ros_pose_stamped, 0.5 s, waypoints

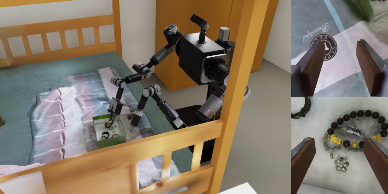R 684 -29 59, 41 24 -88, 6 -97 -24, 45. L 611 262 200, 32 -9 -94, -49 -87 -8, 30. Camera 959 1473 1308, -28 -78 -56, -94 34 0
right_pose: {position: {x: 0.6839, y: -0.0294, z: 0.0593}, orientation: {x: -0.970, y: -0.002, z: -0.210, w: 0.124}}
right_gripper: {position: 0.0448}
left_pose: {position: {x: 0.6105, y: 0.2615, z: 0.1998}, orientation: {x: 0.952, y: -0.254, z: 0.168, w: 0.003}}
left_gripper: {position: 0.0300}

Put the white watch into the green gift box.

right_pose: {position: {x: 0.6693, y: -0.0320, z: 0.0747}, orientation: {x: -0.972, y: -0.009, z: -0.201, w: 0.122}}
right_gripper: {position: 0.0446}
left_pose: {position: {x: 0.6107, y: 0.2613, z: 0.1999}, orientation: {x: 0.952, y: -0.254, z: 0.168, w: 0.003}}
left_gripper: {position: 0.0287}
